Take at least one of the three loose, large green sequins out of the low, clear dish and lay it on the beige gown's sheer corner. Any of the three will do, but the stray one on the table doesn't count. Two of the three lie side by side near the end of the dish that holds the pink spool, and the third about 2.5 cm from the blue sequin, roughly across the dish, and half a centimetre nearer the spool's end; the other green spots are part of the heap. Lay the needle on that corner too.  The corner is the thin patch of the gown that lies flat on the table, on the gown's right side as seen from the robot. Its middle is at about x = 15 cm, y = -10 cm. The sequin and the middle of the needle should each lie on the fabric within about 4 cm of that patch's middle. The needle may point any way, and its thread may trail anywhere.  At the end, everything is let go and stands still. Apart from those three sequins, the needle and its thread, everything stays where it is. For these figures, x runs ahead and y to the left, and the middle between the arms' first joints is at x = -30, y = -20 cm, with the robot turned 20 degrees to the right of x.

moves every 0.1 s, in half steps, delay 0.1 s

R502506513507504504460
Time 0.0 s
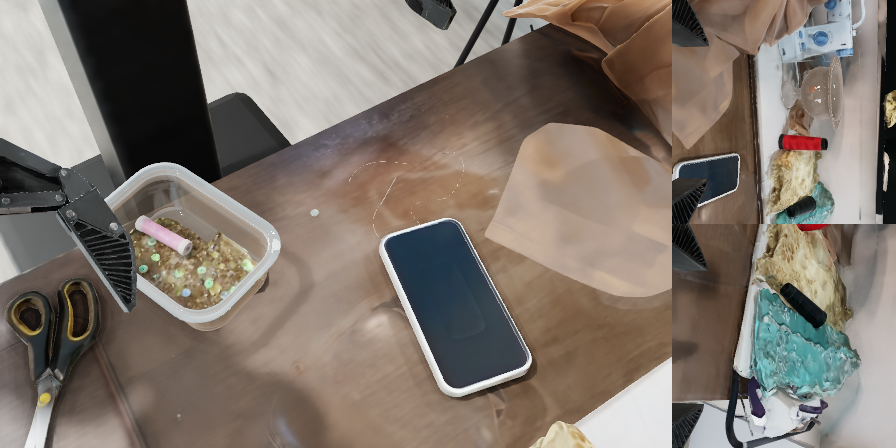C555 R460595284554556437424500435108e370582371 L539599368536530412408499462108e479543493

R504512525513506506460
R515510540522512509460e610550472
R516518557531516514460e561526434
R517528571538518520460e470478380
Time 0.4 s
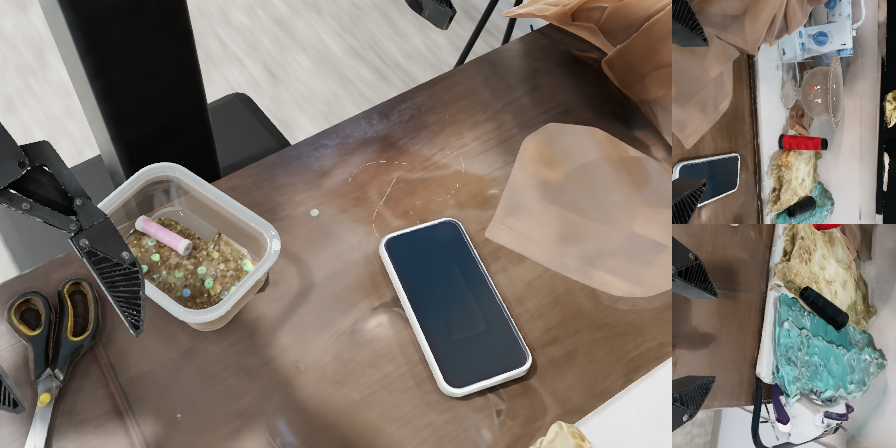C555 R461598291547566441421502439066e379586367 L539599368536530412408499462108e479543493

R517540590547520525460e376386278
R505562606555520535467e370296193
R482584617561524546481e436250171
R452604615564532554491e507248199
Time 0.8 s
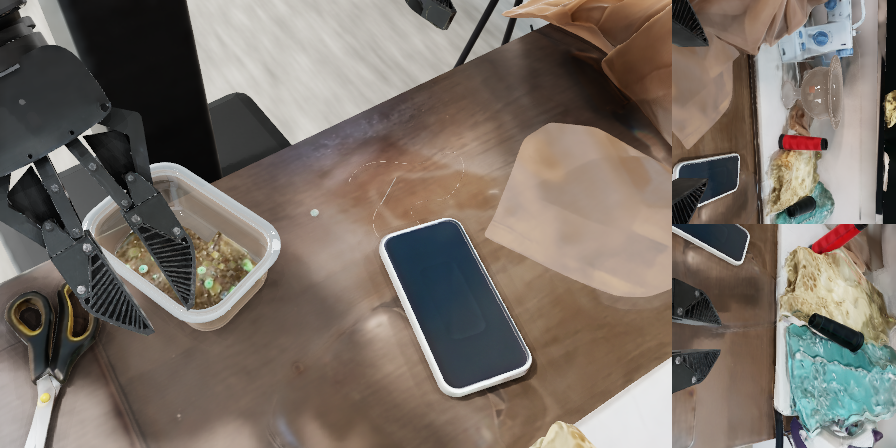C555 R474596303546575452419514443020e373577342 L539599368536530412408499462108e479543493

R415620599566544567500e555262244
R390632579566554574500e578300300
R381634563564558578500e590342350
R388624542554556575500e584384396
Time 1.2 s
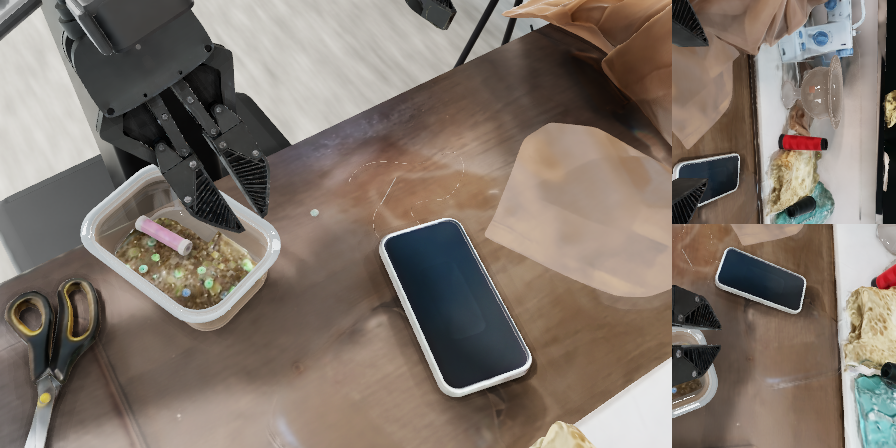C555 R480604324536591478417520449015e379559312 L539599368536530412408499462108e479543493

R415600529541546563500e578428433
R463554512521524534500e555464465
R499522507509508511500
R504508501
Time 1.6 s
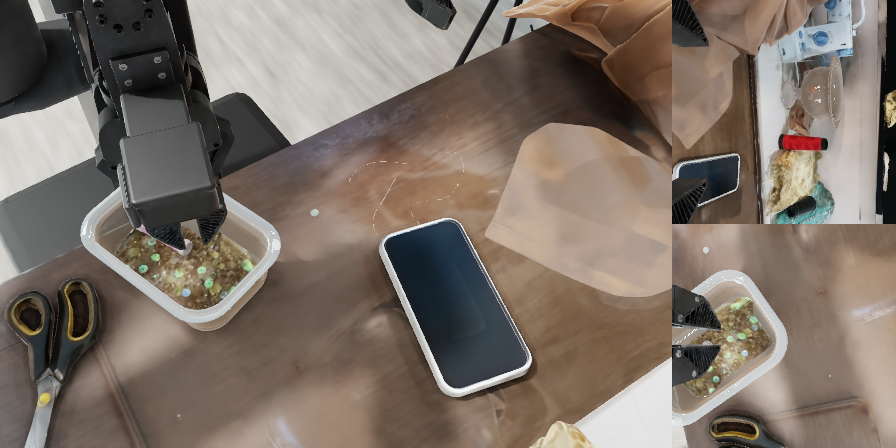C555 R468620332501600499404500473015e391547300 L539599368536530412408499462108e479543493

hold
hold
hold
R499504499
R499510499
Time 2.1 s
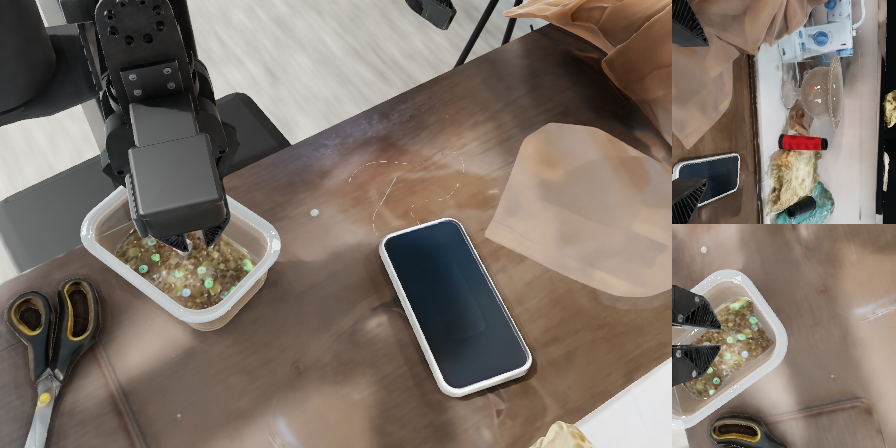C555 R468621332500600500403500474015e392547299 L539599368536530412408499462108e479543493

R497512497500504500500
R497514497e508476488
R497514497e512470484
R497510492497502500500
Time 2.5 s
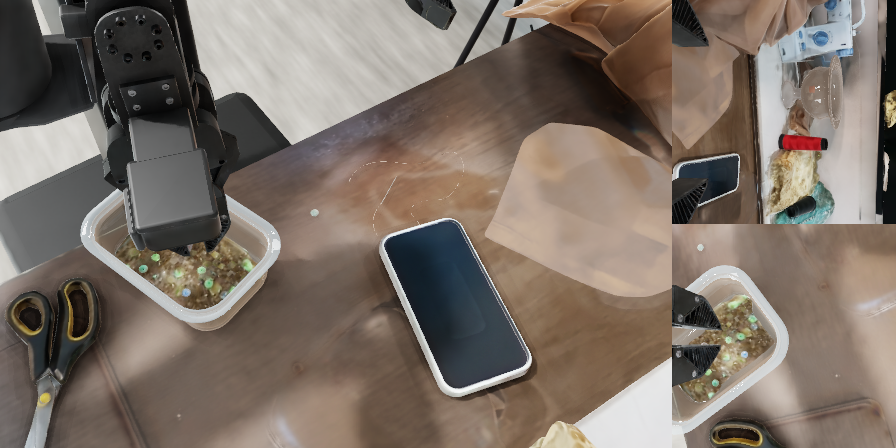C555 R468623332500600501403500476015e392545299 L539599368536530412408499462108e479543493

R498510496
R497512497
R496514499500504500500e511482491
R497514500e515478489
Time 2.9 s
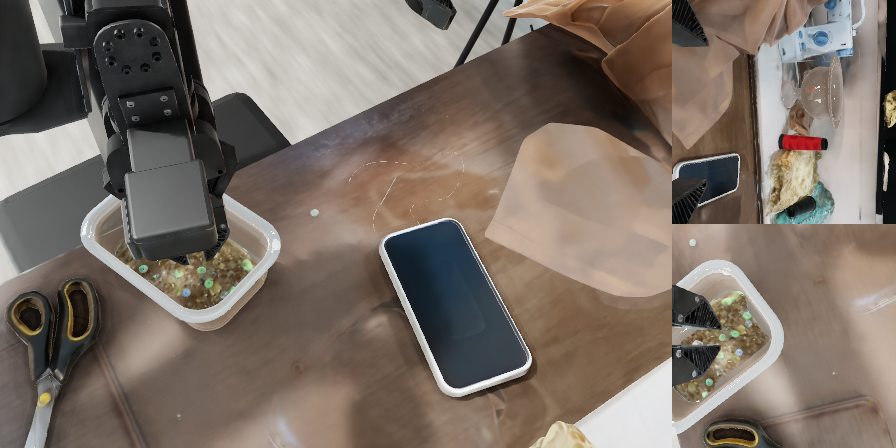C555 R467626331500600501402500478015e393543298 L539599368536530412408499462108e479543493

R498510496
R501510499
R501512499
R500512500e514488493
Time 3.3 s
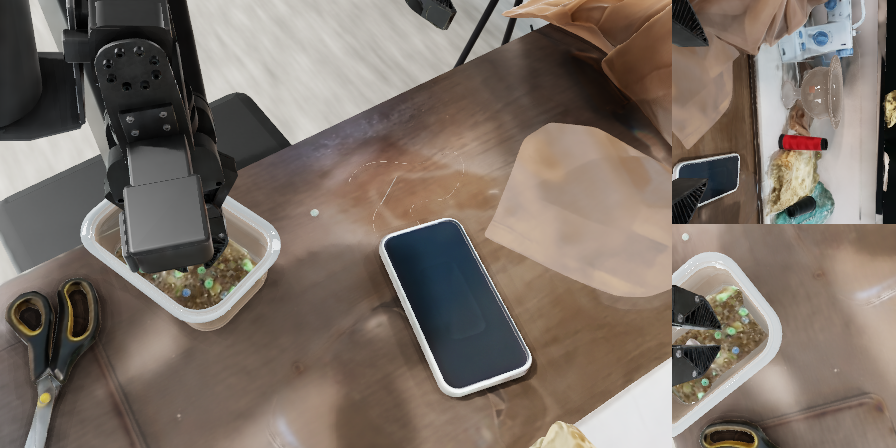C555 R467628331500600500402500479015e395541297 L539599368536530412408499462108e479543493

R499514501e515484492
R500510497
R500512497
R500512497
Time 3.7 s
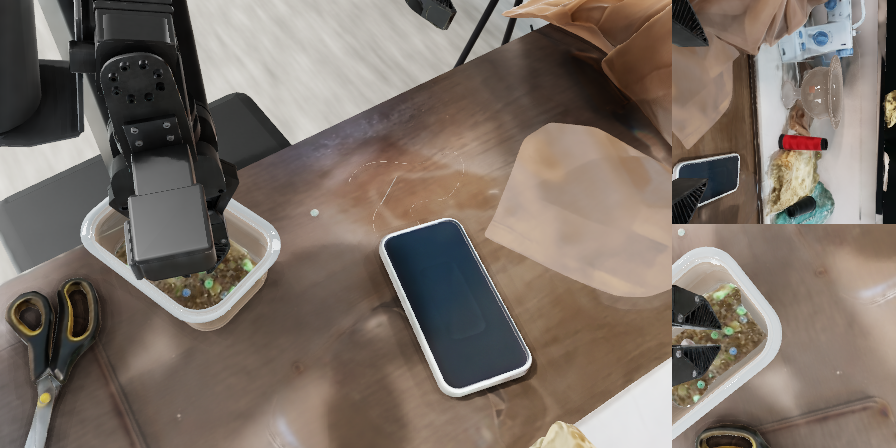C555 R467630331500600500402500479015e397540296 L539599368536530412408499462108e479543493

R500510500
R500508503e512490495
R501508501e514488493
R500506497
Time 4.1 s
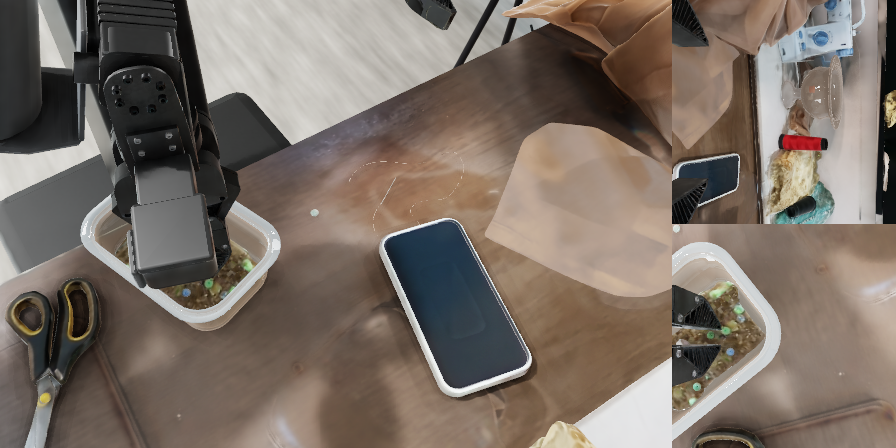C555 R467632331500600500402500479015e398539296 L539599368536530412408499462108e479543493

R500500500
R500500500
hold
hold
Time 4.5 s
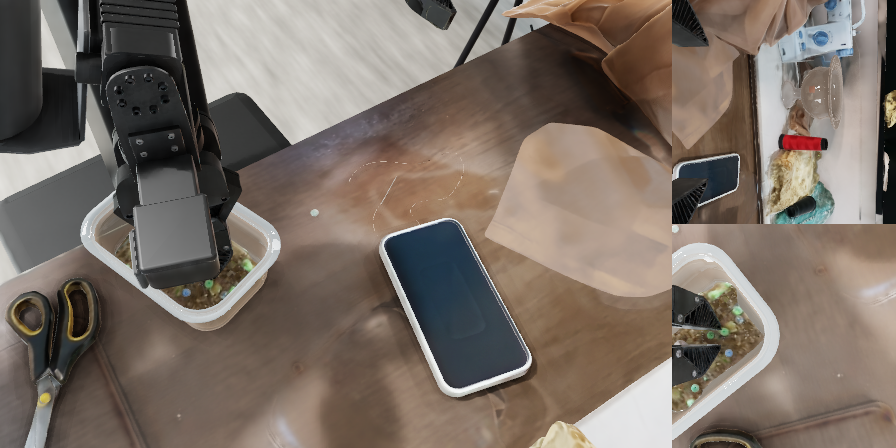C555 R467633331500600500402500479015e399538295 L539599368536530412408499462108e479543493

R499500501500500500486
R499500501500500500486
R500502500500500500492
R499502499
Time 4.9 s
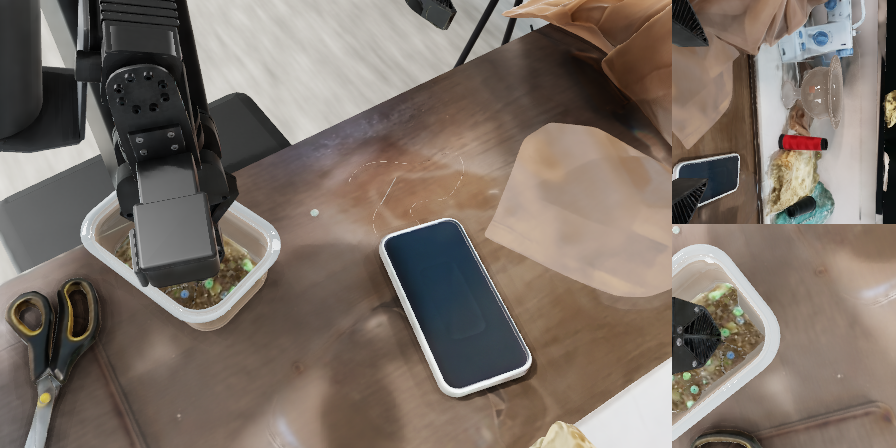C555 R468632331500600500402500479000e399538295 L539599368536530412408499462108e479543493

hold
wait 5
R499494501500500500514
R499486501500498500514
R500488500500498500512
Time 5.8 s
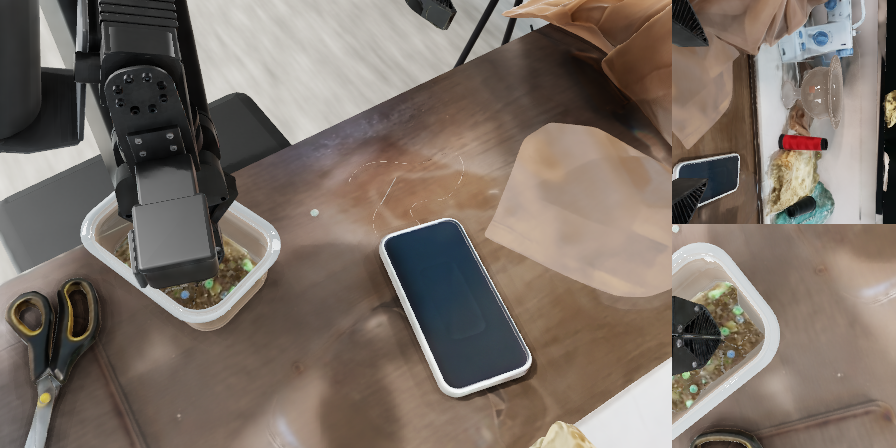C555 R467632331500600500402500479006e398538295 L539599368536530412408499462108e479543493

R504492498500500500505
R504494498
R504494498
R504496498
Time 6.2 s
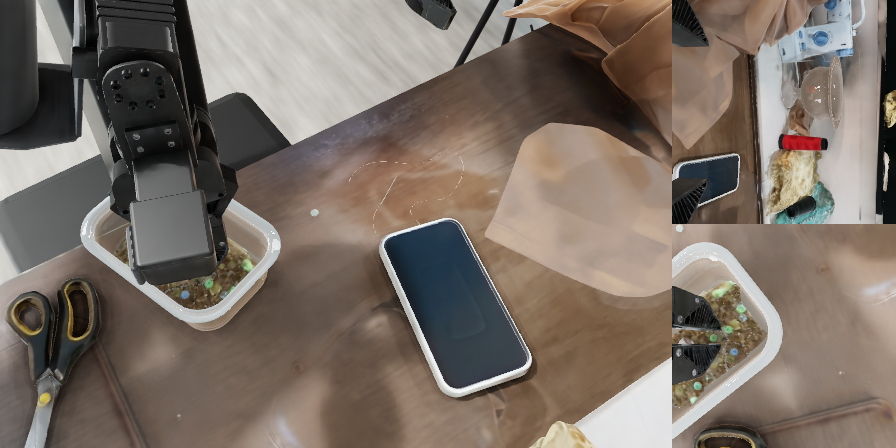C555 R467631331500600501402500479014e398538295 L539599368536530412408499462108e479543493

R504496498
R504496498
hold
hold
hold
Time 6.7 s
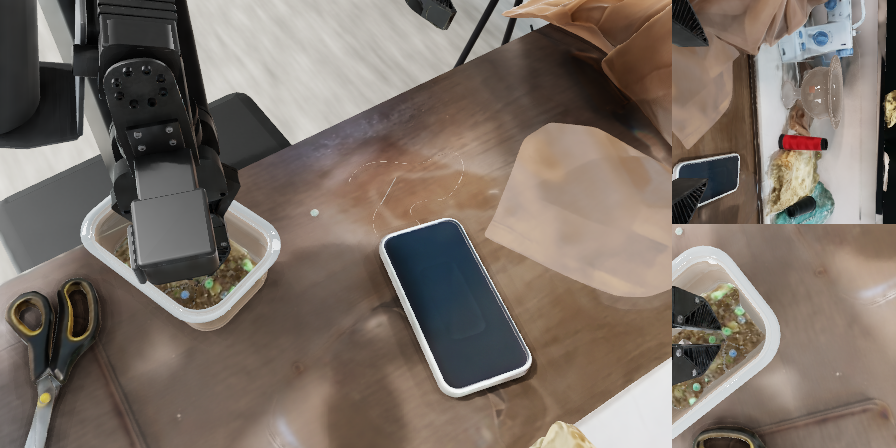C555 R467631331500600500402500479014e398538295 L539599368536530412408499462108e479543493

hold
R497504500
R494508498
R494510498
R497510497
R499508499
R500508500e508492497
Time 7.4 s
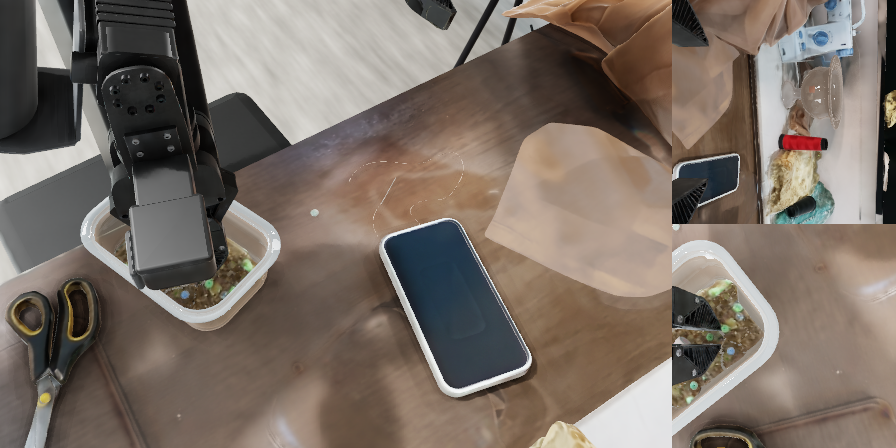C555 R467632331500600500402500479014e398538295 L539599368536530412408499462108e479543493

R499510501e510490495
R500500500
R500500500
hold
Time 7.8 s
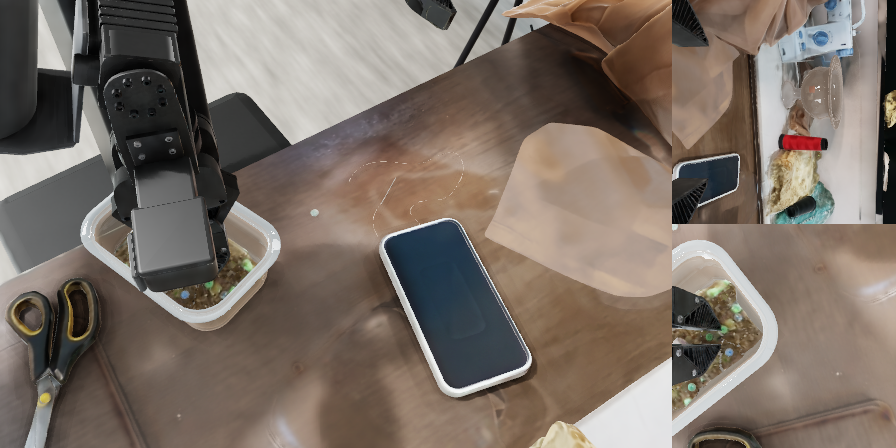C555 R467633331500600500402500479014e399536295 L539599368536530412408499462108e479543493

hold
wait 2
R500502500500500500487
R500502500500500500487
R499502499500500500492
